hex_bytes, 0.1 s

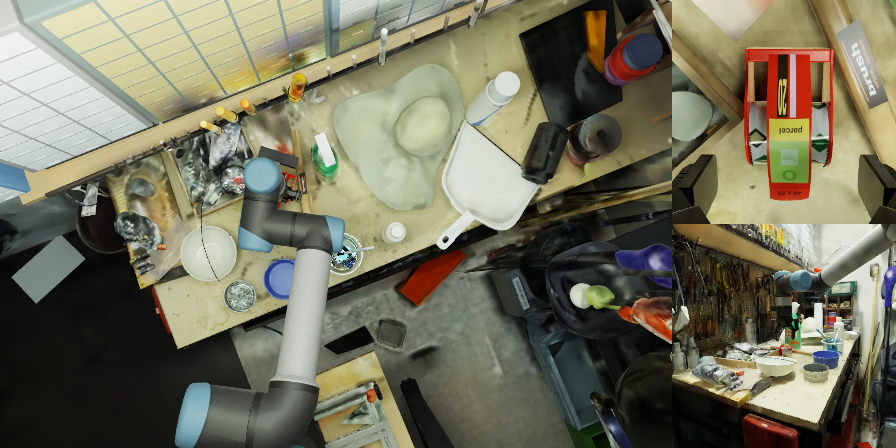R -157 1464 186, 0 100 0, 95 0 -30, 72. Camera 1550, 0 100 7, 100 0 0

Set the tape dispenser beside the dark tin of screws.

801803809800800800264
